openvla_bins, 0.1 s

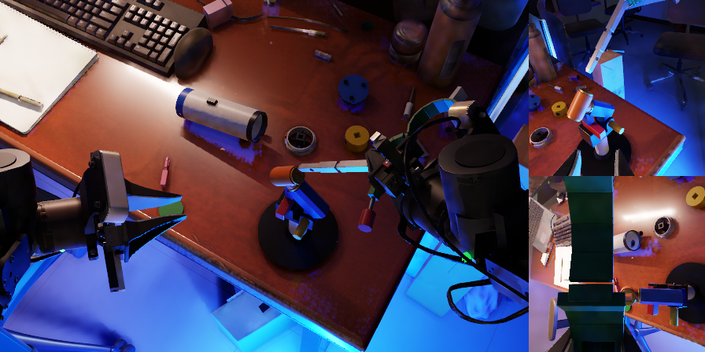R 129 -13 640, -36 -38 85, 61 59 53, 28. L -107 39 669, 94 -13 30, 25 88 -40, 23. Camera 879, -3 -48 -88

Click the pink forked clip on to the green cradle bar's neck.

129 128 130 127 130 129 0 128 128 130 128 129 124 69
